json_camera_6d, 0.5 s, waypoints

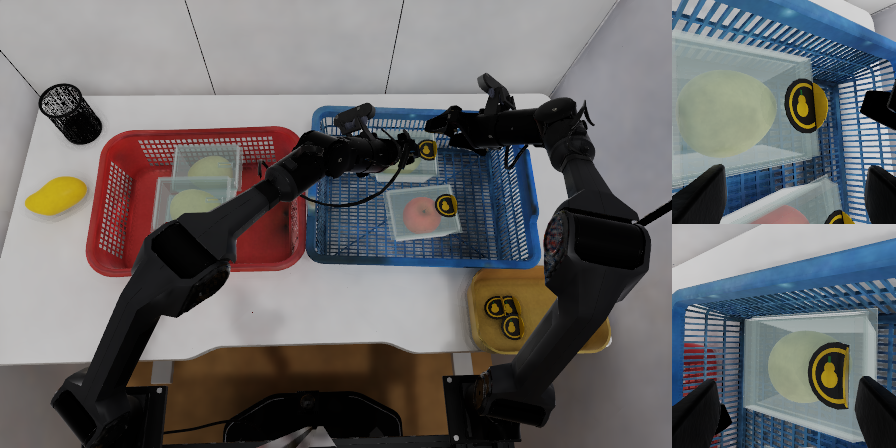R 205 -172 887, -63 -10 77, 74 23 63, 71. L 115 -128 879, 61 -10 78, 77 -16 -62, 71. Camera 902, 3 -39 -92
{"right": {"position": [0.205, -0.172, 0.887], "rotation": [0.244, -0.967, 0.070, 0.740, 0.232, 0.632], "gripper": 0.071}, "left": {"position": [0.115, -0.128, 0.879], "rotation": [-0.190, -0.982, 0.019, 0.767, -0.160, -0.621], "gripper": 0.071}}

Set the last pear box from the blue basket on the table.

{"right": {"position": [0.209, -0.170, 0.907], "rotation": [0.229, -0.963, 0.144, 0.739, 0.268, 0.618], "gripper": 0.070}, "left": {"position": [0.092, -0.161, 0.897], "rotation": [-0.247, -0.968, 0.034, 0.775, -0.219, -0.593], "gripper": 0.071}}
